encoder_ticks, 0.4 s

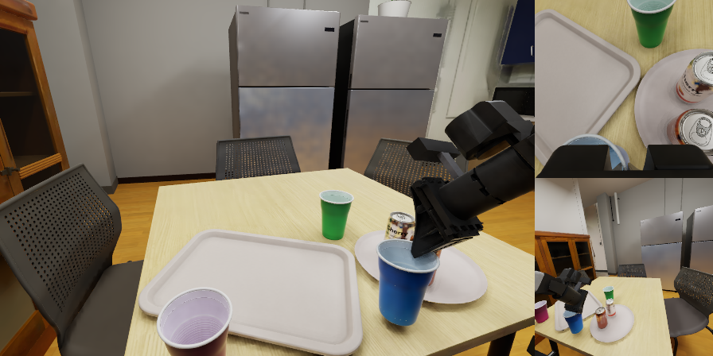R joints 3 90 52 -12 -10 4, 368 50 128, 62 20 -76, 10 -98 -18, 5. Camera 104 413 385, 89 -31 -32, -33 -94 0
2080,3075,2637,1912,1937,2094,5

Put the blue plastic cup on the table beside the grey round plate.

2072,3057,2567,2011,1930,2081,3
